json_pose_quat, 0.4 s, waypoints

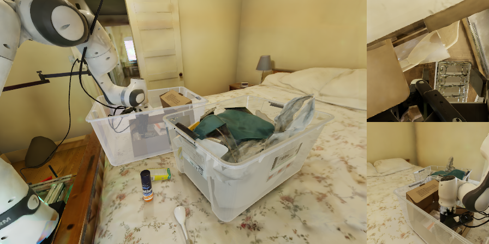R 372 464 -39, -9 5 -99, 34 94 2, 59. Camera 394 -385 431, 24 86 -45, 95 -31 -8
{"arm": {"position": [0.372, 0.464, -0.039], "rotation": [0.048, -0.174, -0.983, -0.017], "gripper": 0.059}}

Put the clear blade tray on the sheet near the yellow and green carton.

{"arm": {"position": [0.374, 0.467, -0.046], "rotation": [0.045, -0.176, -0.983, -0.018]}}
